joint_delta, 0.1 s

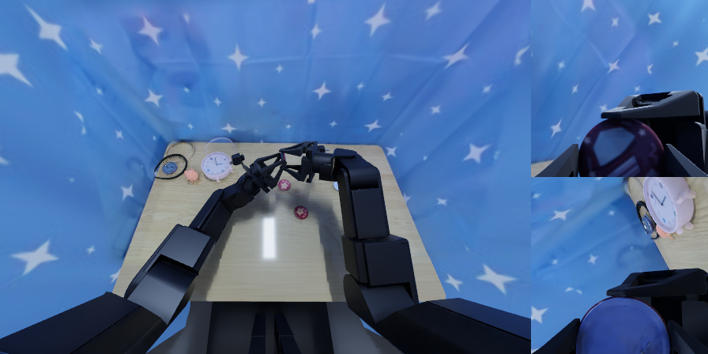R joints -9 1 4 -104 -88 -53 63, 516 -33 204, 35 89 -29, -50 -9 -86, 50. L joints 12 -5 -22 63 41 -62 16, 513 -23 203, 43 -75 50, -85 -15 51, 51. Torso joints 32. Base. Camera 218 27 613, 50 -1 -87, -1 -100 1

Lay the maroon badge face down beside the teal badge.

R500502500500500500500459 L500500500500500499500519 B500500500
